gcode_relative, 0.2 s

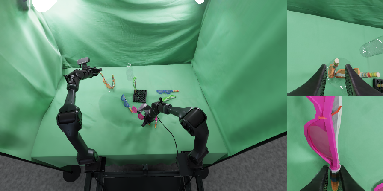R 246 -32 35, 2 29 -96, 79 -59 -16, 10. L 532 304 218, 65 -24 -72, -1 -95 32, 28. Camera -170 -18 1026, 53 0 -85, -2 -100 -2

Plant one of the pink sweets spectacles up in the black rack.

T1 G91 G1 X13.6 Y6.2 Z6.8 A5.1 B-3.9 C-4.9 S0.0
T2 G91 G1 X0.0 Y0.0 Z0.0 A0.0 B0.0 C0.0 S28.4
